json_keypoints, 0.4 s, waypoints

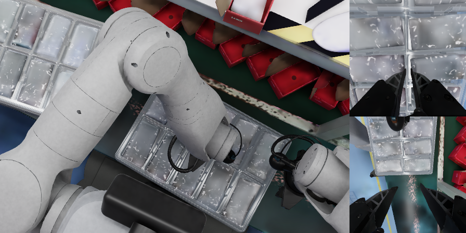R 245 -244 198, 0 0 -100, 100 -8 0, 60. L 238 -39 45, 0 0 -100, -100 7 0, 15. Camera 114 -10 1125, 16 8 -98, 43 -90 0
{"right": {"points": [245.5, -244.0, 318.3, 205.5, -240.6, 198.4, 285.4, -246.7, 198.3]}, "left": {"points": [237.9, -38.2, 165.2, 220.3, -37.3, 45.2, 254.9, -39.9, 45.1]}}

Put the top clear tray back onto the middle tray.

{"right": {"points": [245.5, -244.1, 318.3, 205.7, -240.6, 198.4, 285.2, -246.8, 198.3]}, "left": {"points": [238.4, -27.8, 265.5, 220.6, -26.8, 145.5, 255.7, -29.4, 145.4]}}
